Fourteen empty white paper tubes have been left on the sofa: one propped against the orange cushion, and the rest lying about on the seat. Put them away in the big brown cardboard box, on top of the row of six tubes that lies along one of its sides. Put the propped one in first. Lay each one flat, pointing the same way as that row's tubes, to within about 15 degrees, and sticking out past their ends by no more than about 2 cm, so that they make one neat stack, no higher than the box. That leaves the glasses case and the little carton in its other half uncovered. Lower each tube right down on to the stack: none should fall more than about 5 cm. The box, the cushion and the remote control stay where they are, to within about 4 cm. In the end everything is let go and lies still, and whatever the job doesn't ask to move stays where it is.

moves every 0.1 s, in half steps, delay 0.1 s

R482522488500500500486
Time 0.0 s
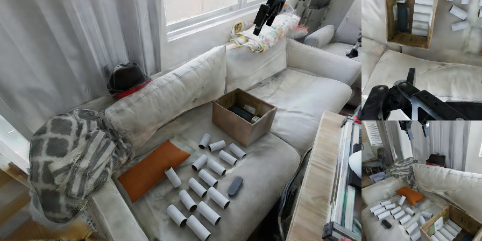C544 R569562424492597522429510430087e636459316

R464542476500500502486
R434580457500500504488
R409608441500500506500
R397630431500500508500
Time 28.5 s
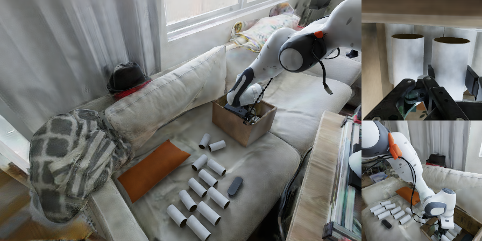C544 R583712444510599488438516577043e593557380

hold
hold
hold
R500498498500500502514
R500498498500500502510
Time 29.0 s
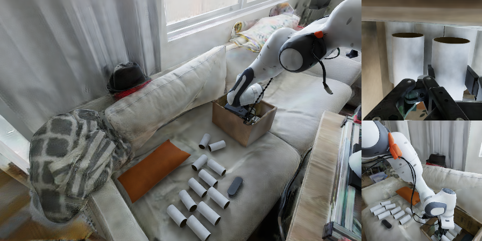C544 R583712444510599488438516577043e593556380

R498478500500500502510
R498458502500500502505
R494410502500502502500
R492366500502504500500
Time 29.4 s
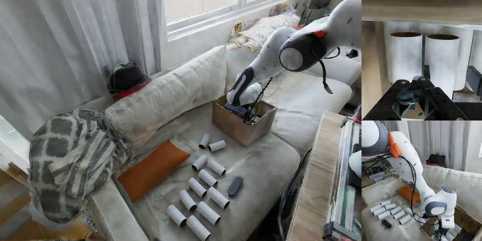C544 R583709446510599488438515577053e593552380

R484326484502508500500
R478302466504510500500
R461312436504514500512
R449332413504516500512
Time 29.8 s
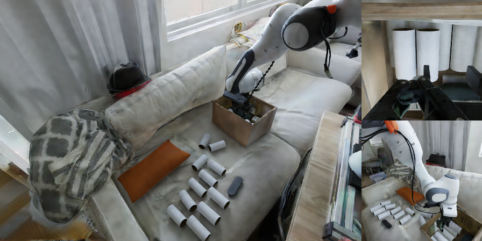C544 R578686449508599491441512580055e589535378

R431380391506516500510
R421420381508516500500
R409478375510518502500
R401522377512520502500
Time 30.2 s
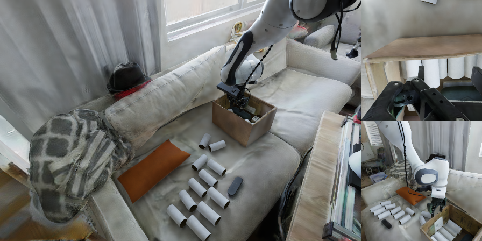C544 R563672435506600492448510585065e582519370

R403570389512522504500
R409604403512522504500
R425638427510522506500
R435662447510520506500
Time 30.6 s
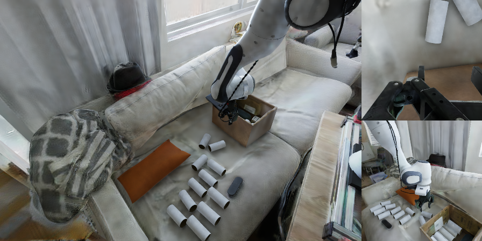C544 R548683417503600495458506591065e573525363

R448666473510518506500
R458662490510514506500
R468636504508510506500
R472610510508506506500
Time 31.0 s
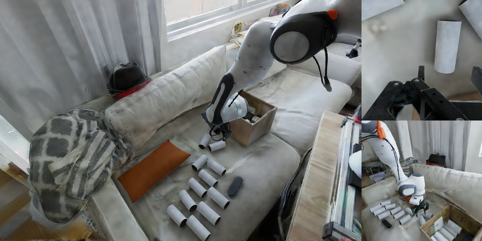C544 R543705411502600496465504594065e570542361

R476570514508504506500
R478538516506502506500
R480518514506502506500
R484506512504502504500
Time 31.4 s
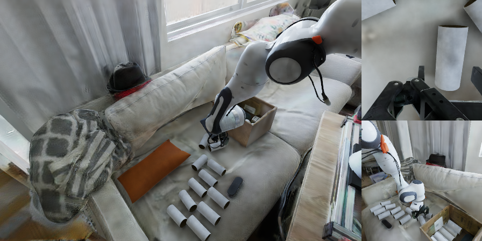C544 R541714411501600498466502594065e570552361

R488504510
R492504508
R496506504
R500506502
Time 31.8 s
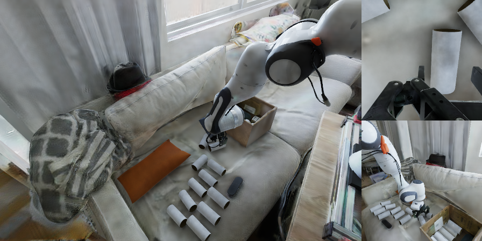C544 R540714412500600499466501594065e570553361

R500504502
hold
hold
hold
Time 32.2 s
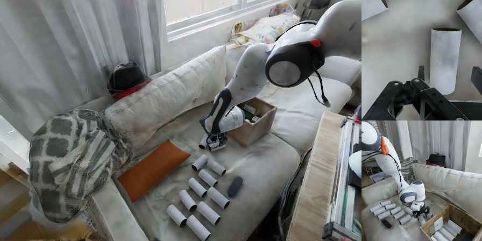C544 R540715413500600499467501594065e571554361

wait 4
R500524500
R496548502
R496568502
R498580502
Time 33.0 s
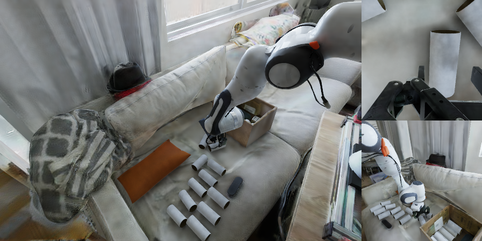C544 R539719413499600500467500595065e572559360

R498568502
R498550506
R496530508500496498460
R496514508500496498460
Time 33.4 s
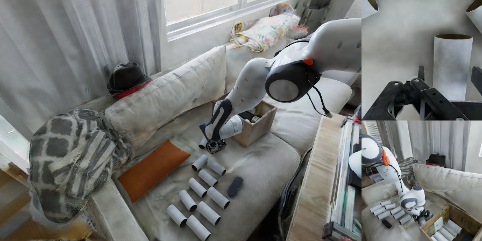C544 R539726412498600500468499595062e573566359

R498506508498496496460
R502504506498496496460
R506474502498496496460
R510448500498496496460
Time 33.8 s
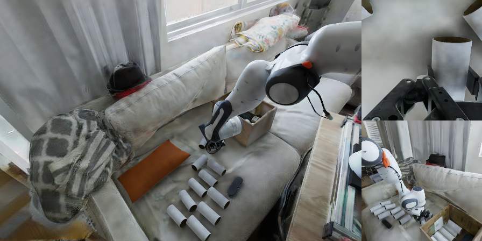C544 R538726413498600501467499594043e573565359

R512398500498496496460
R516354500498494494490
R524314500496490494490
R532290498494488492490e490276518
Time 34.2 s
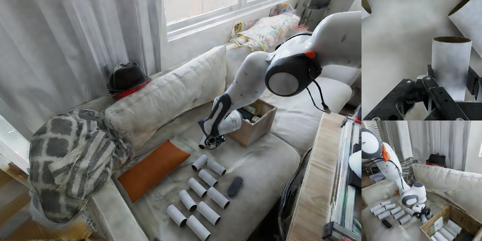C544 R537711418498600502466497594043e572552361

R550282503494484492490e506272512
R566284505492482492490
R588296517490482490490
R602310527488480490490
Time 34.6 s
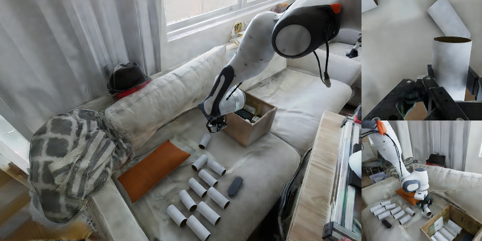C544 R540686424499600502461497592043e573531364

R618338547488478492490
R627364563488478494490
R633412583490478494490
R635450597490478494490
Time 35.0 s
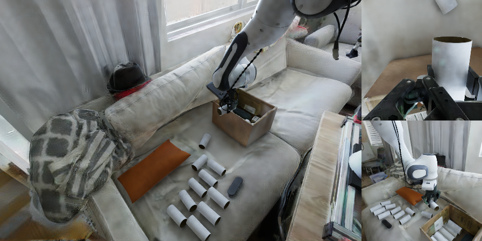C544 R556666438502600500453501588043e581515368

R619502599490478496490
R601540603490478496490
R565582591492480498490
R535614578494480498490
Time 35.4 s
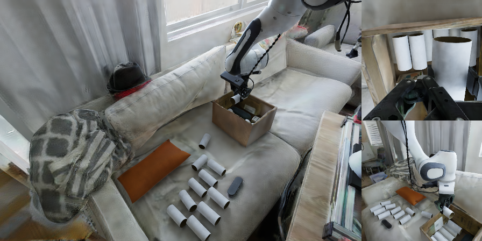C544 R576668456504600496446505584043e591521377

R497652550494480498490
R472676530494482498490
R462676514496484500490
R462668508498486500490
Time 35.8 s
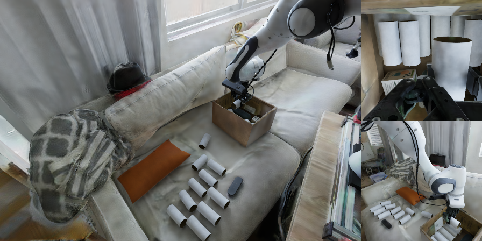C544 R575687459505600494441508580043e594539381

R470642508498490500490
R478618510498492500490
R484584514
R488562516
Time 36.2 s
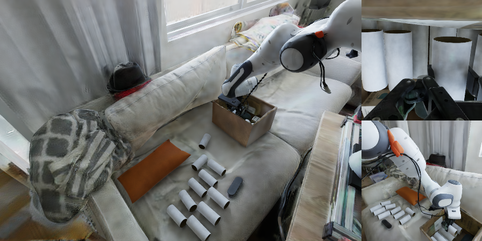C544 R573708458505600493438509578043e596561380

R490536514
R492518512
R492506508
R494500504
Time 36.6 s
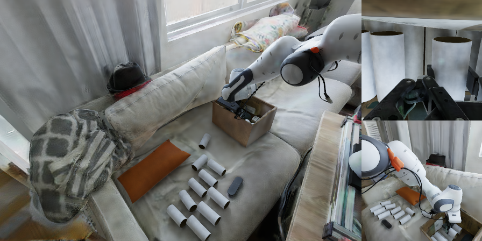C544 R572712460504600494437507578043e598569379

R496498502
hold
hold
R504502498
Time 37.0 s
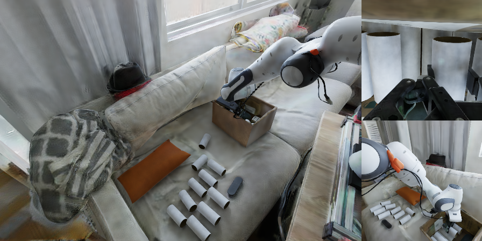C544 R571711460505600493437508577043e599570378

R504502498
hold
hold
hold
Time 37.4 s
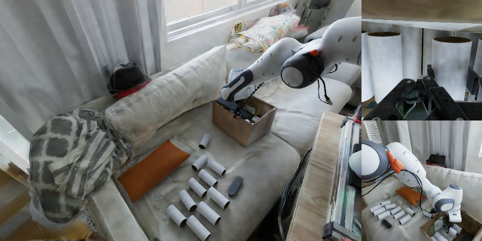C544 R572712460505600493437509577043e599570378

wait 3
R500498500500500500514
R500498500500500500510
R500476500500500500510
R500452500
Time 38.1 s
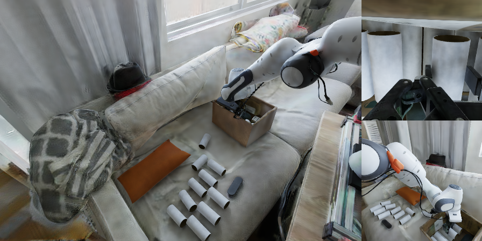C544 R572711460505600493437508577053e598569379

R502410496500486502500
R506374490498470502500
R512358472496446502500
R514352454492428504500
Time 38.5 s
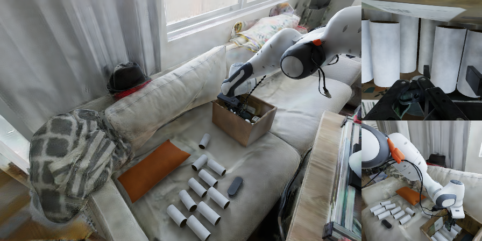C544 R572697464506600496426507567053e596555381

R511364434490418506500
R511376422490412506500
R507392412490410508512
R503402406490408508512
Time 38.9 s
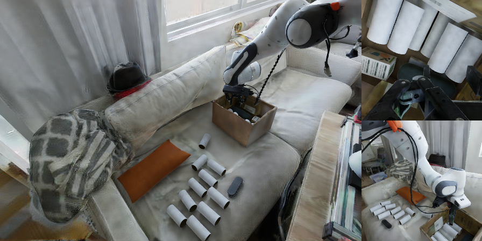C544 R573683461507600495407508535055e596537383

R497414402492408510510
R491422400492408510500
R485434398492408510500
R481442398494406510500
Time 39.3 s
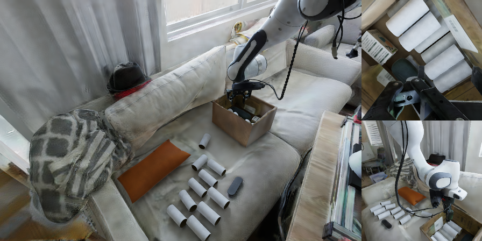C544 R572673451507600494401507490065e598522382

R475452400494406510500
R473460402494406510500
R471466406494406510500
R471470412496408512500
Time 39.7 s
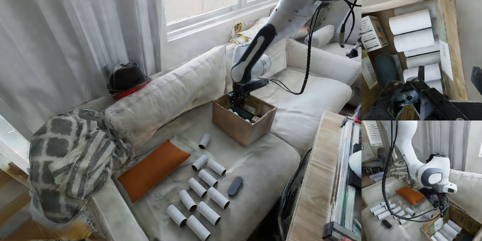C544 R569670439508600494415503447065e599514380

R471474414496408512500
R471478416496408512500
R469482418494406510500
R465484420494406510500
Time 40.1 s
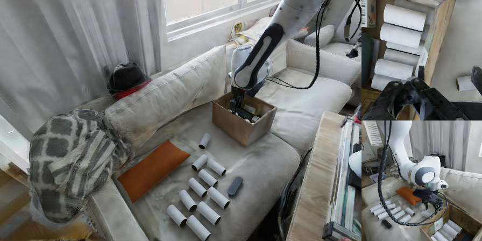C544 R565669429508600494447499415065e600511379

R463488422494406512500
R463490424496406512500
R463492426496408512500
R463496426494408512500
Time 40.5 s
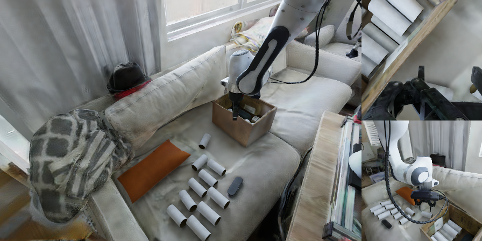C544 R559671418508600495497495400065e600510379

R461498428494408512500
R459502428494406512500
R457510430494406512500
R455516430492406512500
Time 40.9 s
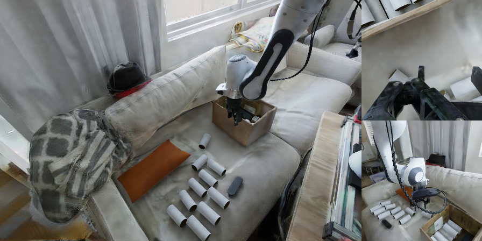C544 R556672411509600496536493407065e600510379

R453524430492408512500
R451528430492408514500
R449532433492408514500
R447534433492406512500
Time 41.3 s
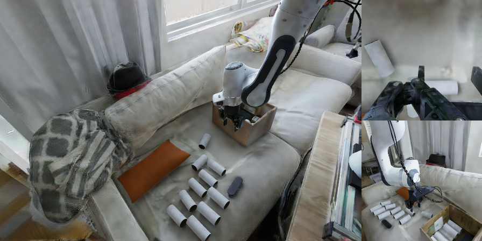C544 R551677401508600495577491437065e598514379

R445538437492406512500
R441542439492406512500
R441548439492408512500
R441552439494408512500
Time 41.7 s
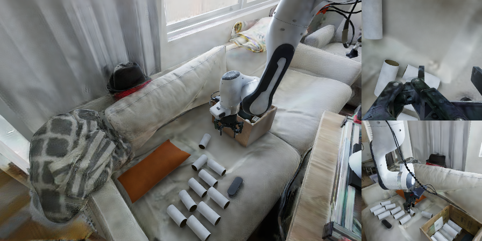C544 R546682393508600495596491473065e596519380

R441558437494408510500
R439562435492406510500
R439570433492406510500
R439576435492406510500
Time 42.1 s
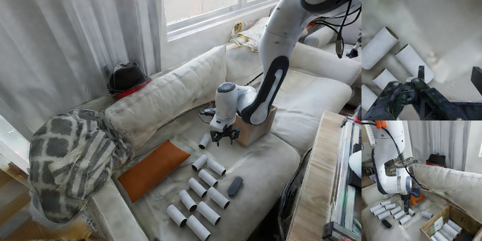C544 R540692384507600496597494524065e591529379

R445592437492408510500
R447604439492410510500
R455602450494430508500
R462594462494450508500
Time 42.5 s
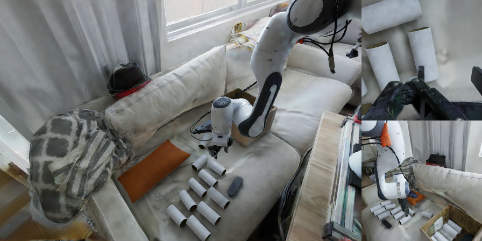C544 R537705377507600496581497559065e588541378

R468564476496470506500
R472536486498482506500
R474512490498488506500
R476500490498490506500
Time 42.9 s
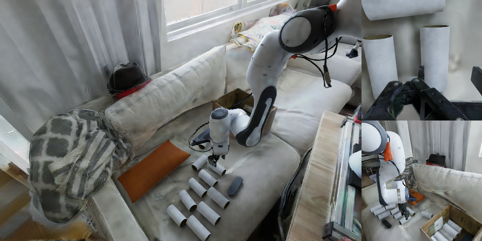C544 R536712376507600496576498564065e587549377

R478496488498492504500
R480496486498492504500
R482496484496494504500
R488498486
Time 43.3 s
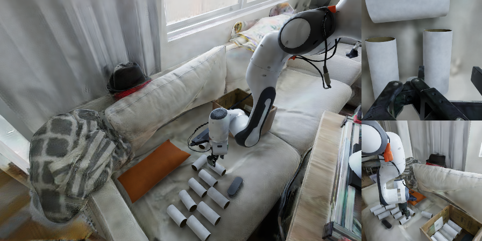C544 R533712375506600496574499567065e586549377

R494498492
hold
hold
hold
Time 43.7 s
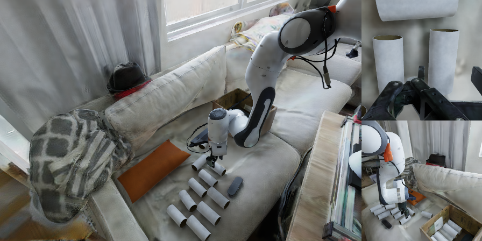C544 R533712374505600495573499568065e586551376

R500526498
R498550498
R498568498
R496578500
R496566502
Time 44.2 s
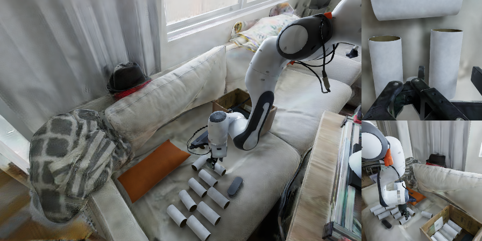C544 R533718374506600494574500568065e586555376

R494548504
R490528506502500502460e486526482
R490514508502500500460e482510482
R492506508504498500460
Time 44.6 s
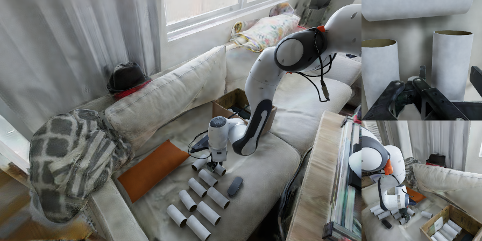C544 R533724373505600493574501567048e587561374

R494502508504498500460
R498470506504498500460
R502440506504498500460
R514388518504508498460
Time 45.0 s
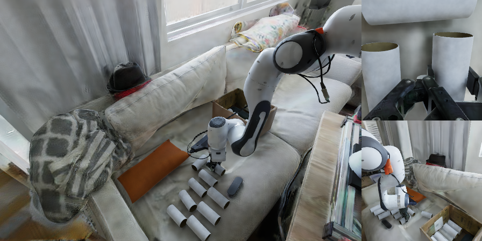C544 R532723374504600494574502568043e586558374

R532344526504516496490
R562314547504532494490
R593302563502546494490
R623306575502558494490
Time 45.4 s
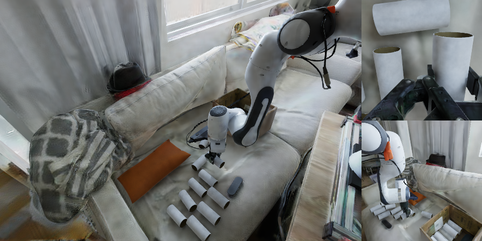C544 R533705381502600496581501559043e588543377

R641316579500568494490e588302523
R651334582500576494490
R649346584500580496490
R643366593502584496490
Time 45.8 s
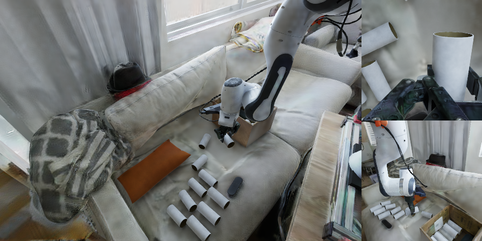C544 R553680401501600496598500522043e603519382

R639382601502586496490
R631408613502586496490
R625430623502586496490
R613460629500586496490
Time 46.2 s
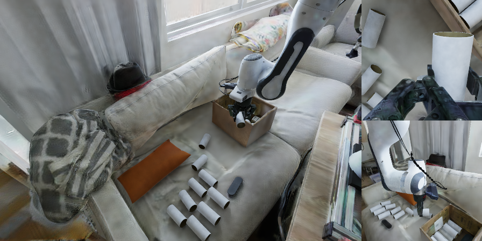C544 R570669420500600498599500484043e615509384

R599486635500584496490
R567522629498574496490
R539554622498566498490
R499606596498560498490
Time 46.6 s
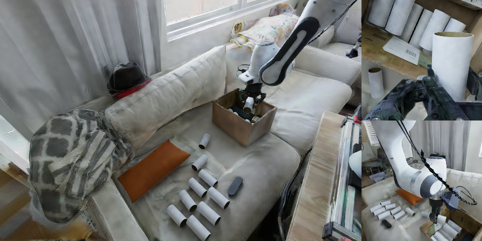C544 R585669443500600500584500445043e623515387

R473646578498558498490
R459670552498552498490
R454678536498546496490
R462660524500532496490
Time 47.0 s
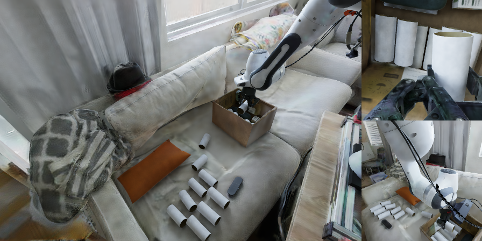C544 R581688450498600499569501428043e621531390

R474638522500520494490
R486602522500512494490
R496574522500508494490
R500542522500508494490
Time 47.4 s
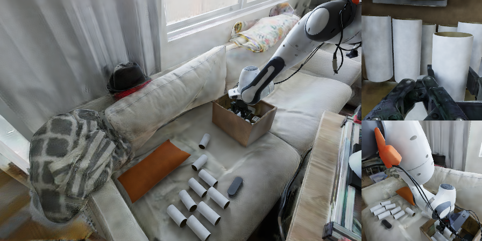C544 R577706451498600499565500424043e616550390

R502520518500506496490
R502506512500504496490
R502500506498504496490
R502500502498504496490
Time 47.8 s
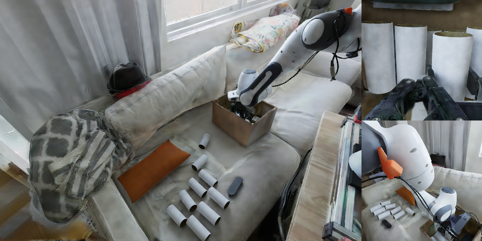C544 R577708452498600500564501423043e616554389

R502500500498504496490
hold
hold
hold
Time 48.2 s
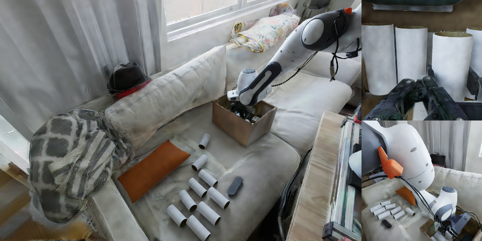C544 R577708452499600499563500422043e616554389

hold
hold
hold
hold
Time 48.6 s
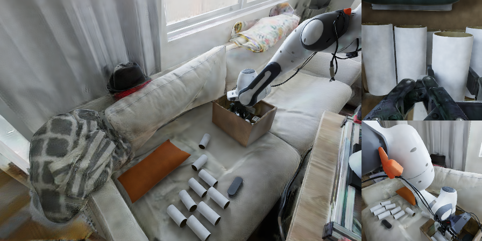C544 R577708452500600499563499422043e615554389

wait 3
R500500500500500500514
R500500500500500500509
R500480498500500500509
R500460498
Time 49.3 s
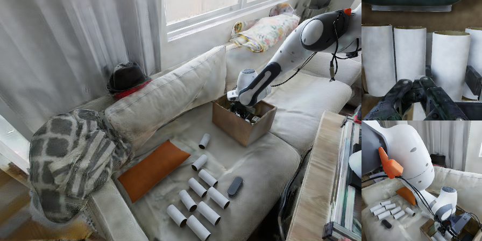C544 R577708453500600499563500422052e615553389

R498412494
R496370486
R488330462498496500500
R481306438
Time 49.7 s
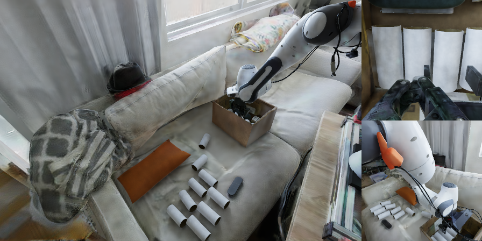C544 R575694455500600501562501422052e615541389

R465318404498494502519
R455336378498492502519
R432376351498492504516
R416410335498490504506
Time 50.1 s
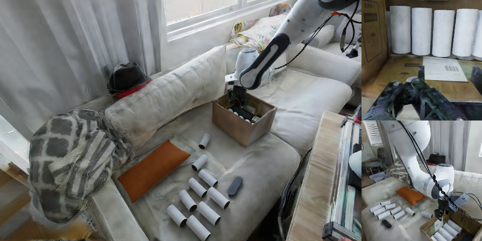C544 R567675446499600501564501423071e612523387

R402448329498490504500
R394474331500490504500
R392502341500490506500
R396522353502490506500
